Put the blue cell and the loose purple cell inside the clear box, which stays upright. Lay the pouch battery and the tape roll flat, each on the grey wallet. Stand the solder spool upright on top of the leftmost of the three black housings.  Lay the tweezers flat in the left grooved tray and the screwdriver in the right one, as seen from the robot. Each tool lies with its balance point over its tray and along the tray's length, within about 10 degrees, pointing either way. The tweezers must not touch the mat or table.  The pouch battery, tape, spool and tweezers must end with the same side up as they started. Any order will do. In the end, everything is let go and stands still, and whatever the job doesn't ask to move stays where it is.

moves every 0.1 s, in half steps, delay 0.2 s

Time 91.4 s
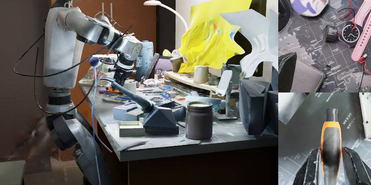C510 R479551552465587536571499571019e465497504 L486538664551585489481499402074e422494660

R574468550517602509490
R570472552513596509490
R566476555513590511490
R560482559509580513490
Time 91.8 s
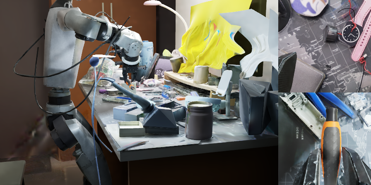C510 R491546561491580559599499517019e464496504 L486538664551585489481499402074e422494660

R554488558507574515490
R544492556501560514490
R538494551499552514490
R536496547499544514490
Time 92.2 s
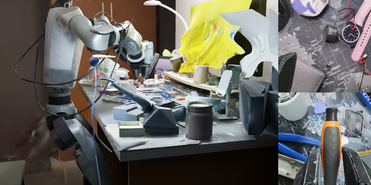C510 R502543574515576563595506469019e470505511 L486538664551585489481499402074e422494660

R532496547499540514490
R534494547499540512490
R534492551501540512490
R543494570503550516490e526500576
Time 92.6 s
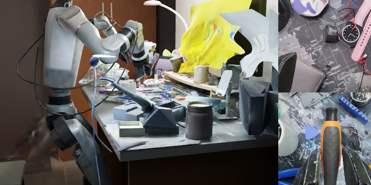C510 R508544584526579556582513444019e477514525 L486538664551585489481499402074e422494660

R553492588505562518490e525494594
R550512600506580523490
R544532600506592525490
R541544571505592518490
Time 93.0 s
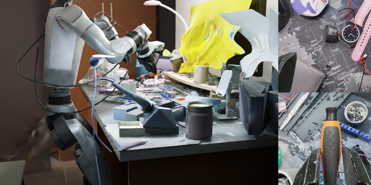C510 R515543598535581547559521422019e481516541 L486538664551585489481499402074e422494660

R536546551501586510490
R528532526500562502490
R521518520500542498490
R517500511500522496490
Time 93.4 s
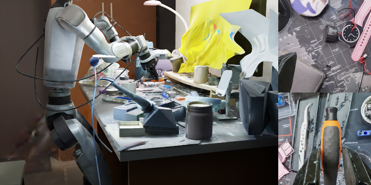C510 R519553611542586529510527404019e477518559 L486538664551585489481499402074e422494660

R509490513502508494490
R507484513504500494490
R505482512504498494490
R505484512504498494490
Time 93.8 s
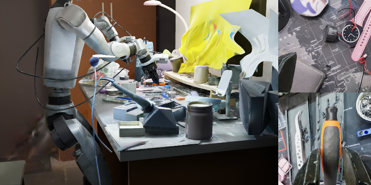C510 R521556611545587520495525403019e476517563 L486538664551585489481499402074e422494660

R505484512502498494490
R503484512502498494490
R501490508
R500494506
hold
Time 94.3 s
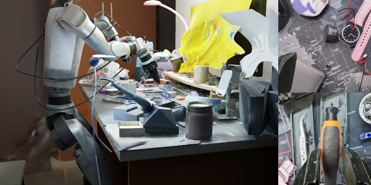C510 R522554612547586522495527404019e476517564 L486538664551585489481499402074e422494660

hold
hold
hold
R506518502
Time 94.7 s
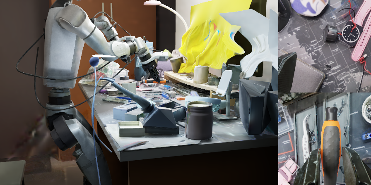C510 R521554613547585522496527404019e476517564 L486538664551585489481499402074e422494660

R512536505500504502490
R512546503
R512546501
R508538499
R504532496
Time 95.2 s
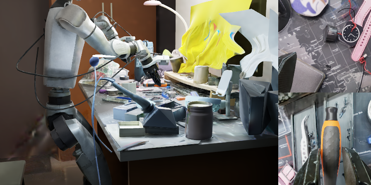C510 R523559614547585522495528404019e476515566 L486538664551585489481499402074e422494660

R502520496
R502510496
hold
hold
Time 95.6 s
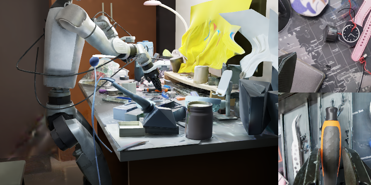C510 R524563614547586521494527404019e476514567 L486538664551585489481499402074e422494660

R500502498500502500514
R500502498500502500508
R500502498500502500506
hold
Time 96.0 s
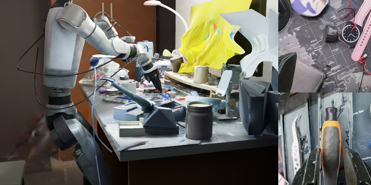C510 R524563614547585522494527404024e476514567 L486538664551585489481499402074e422494660

hold
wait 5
R498488500
R498474500
R492442503500496500500
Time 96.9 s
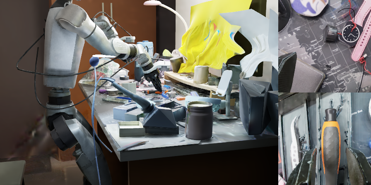C510 R524563614547586521493527404027e476514567 L486538664551585489481499402074e422494660

R492418499
R458420497495472492506
R426432496489448485506
R388448493482422475515
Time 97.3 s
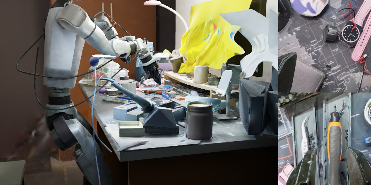C510 R522554614548585520496525403028e476516565 L486538664551585489481499402074e422494660

R364458497480408472512
R350474492482406475517
R348482490486412479512e514504445
R356498489487422487515
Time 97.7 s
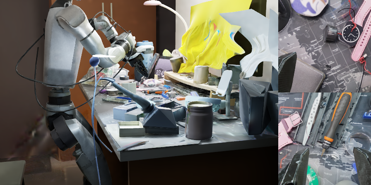C510 R503547611547582531539512409045e473523557 L486538664551585489481499402074e422494660

R355518487484430497510
R380528497487448507508
R424530492489468507500
R464520495493486508500e506494496
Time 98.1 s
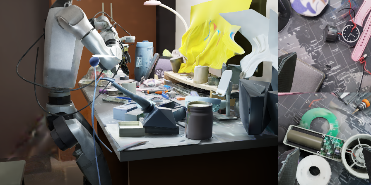C510 R479546610537582545577500436062e475523550 L486538664551585489481499402074e422494660

R482508499498494506500e508492497
R496502500
hold
hold
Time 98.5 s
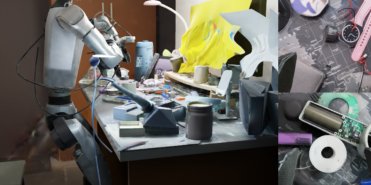C510 R472549609531584545584498445064e476521550 L486538664551585489481499402074e422494660

hold
hold
hold
hold
